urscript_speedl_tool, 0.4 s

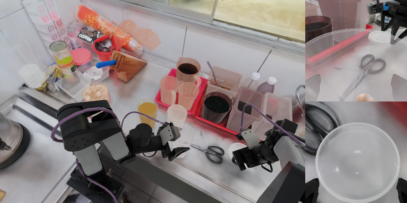R 359 696 259, -8 97 23, 96 1 29, 87. L 116 650 315, 96 18 23, 24 -1 -97, 80. Camera 767, 0 79 61, 100 0 0

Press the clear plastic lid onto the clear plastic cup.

speedl(in_tool([0.046, -0.082, -0.100, 0.23, 0.25, -0.50]), a=5) # right
rq_move(21) # right
speedl(in_tool([0.000, 0.000, 0.000, 0.00, 0.00, 0.00]), a=5) # left
rq_move(35) # left
